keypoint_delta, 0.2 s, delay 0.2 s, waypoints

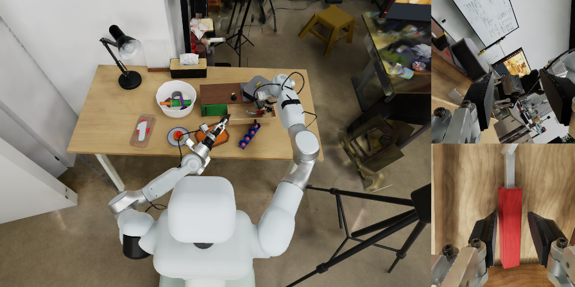R 279 1163 879, -10 96 24, -24 -26 94, 32. L 72 1029 742, 57 -17 80, 28 -88 -38, 43. Camera 1243, 1 87 50, 100 -2 0

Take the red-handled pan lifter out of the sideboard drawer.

R500501500493492530508509470 L500501501499504502501496499
